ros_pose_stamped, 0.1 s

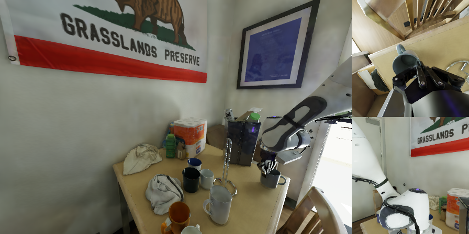R 464 -251 90, -3 -6 -100, 33 94 -6, 6. Camera 344 507 544, 77 -60 -21, -61 -79 1
pose: {position: {x: 0.4642, y: -0.2514, z: 0.0897}, orientation: {x: -0.166, y: -0.986, z: 0.030, w: 0.011}}
gripper: {position: 0.0064}

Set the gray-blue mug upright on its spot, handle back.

pose: {position: {x: 0.4668, y: -0.2685, z: 0.0905}, orientation: {x: -0.174, y: -0.984, z: 0.034, w: 0.007}}
gripper: {position: 0.0000}
